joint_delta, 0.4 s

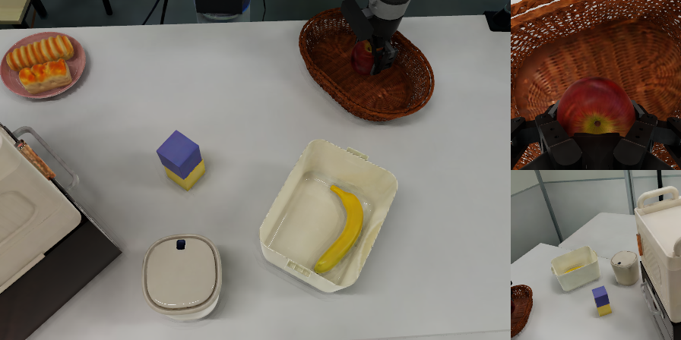R joints -150 -72 114 -132 -90 -263, 390 376 73, 0 1 -100, -92 -38 0, 72. Camera 1063 111 862, -43 1 -90, -2 100 2

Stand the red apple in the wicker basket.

R499515508479501499461
